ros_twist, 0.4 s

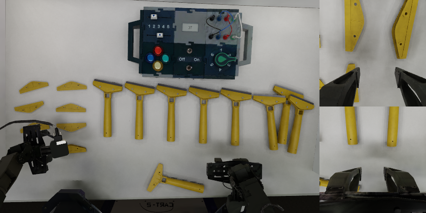R 192 -214 113, -1 0 -100, -2 -100 0, 44. L 237 378 55, 1 0 -100, -99 -12 -1, 50. Camera 431 -9 875, -8 1 -100, 0 -100 -1

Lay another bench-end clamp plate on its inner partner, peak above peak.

right_twist: {linear: {x: 0.000, y: 0.000, z: 0.000}, angular: {x: 0.00, y: 0.00, z: 0.00}}
right_gripper: {position: 0.044}
left_twist: {linear: {x: 0.058, y: 0.094, z: -0.006}, angular: {x: 0.00, y: 0.01, z: 0.03}}
left_gripper: {position: 0.052}
